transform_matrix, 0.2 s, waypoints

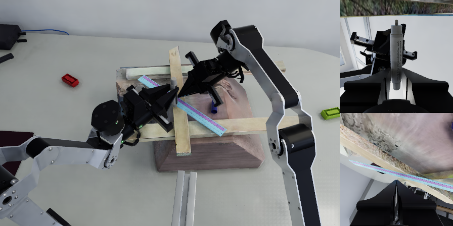R 391 25 218, -19 72 -67, -75 -54 -37, 0. L 357 46 277, 71 -68 19, 70 72 0, 16. Camera -113 4 777, 61 6 -79, 10 -99 0
right matrix: 0.629 -0.754 -0.190 0.391 -0.433 -0.543 0.720 0.025 -0.646 -0.371 -0.668 0.218; gripper: 0.000
left matrix: 0.133 0.696 0.706 0.357 -0.130 0.718 -0.684 0.046 -0.983 -0.001 0.185 0.277; gripper: 0.016

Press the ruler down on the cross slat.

right matrix: 0.632 -0.752 -0.188 0.391 -0.431 -0.543 0.721 0.025 -0.644 -0.374 -0.667 0.218
left gripper: 0.000
